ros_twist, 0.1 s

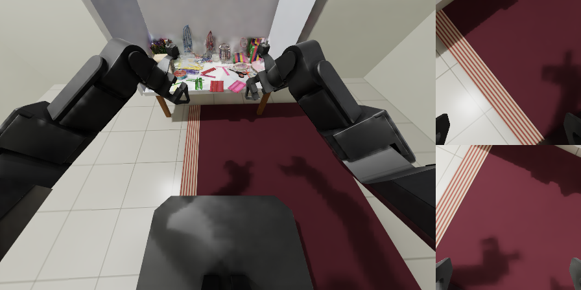R 619 -127 239, 45 24 -86, 48 -88 1, 99. L 593 170 246, 41 -30 -86, -59 -81 0, 99. Base. Camera 219 26 528, 51 0 -86, 0 -100 0

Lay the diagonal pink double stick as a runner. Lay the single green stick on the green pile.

right_twist: {linear: {x: 0.020, y: -0.003, z: 0.038}, angular: {x: -0.15, y: -0.06, z: 0.04}}
right_gripper: {position: 0.099}
left_twist: {linear: {x: 0.000, y: 0.000, z: 0.000}, angular: {x: 0.00, y: 0.00, z: 0.00}}
left_gripper: {position: 0.099}
cmd_vel: {linear: {x: 0.000, y: 0.000}, angular: {z: 0.01}}
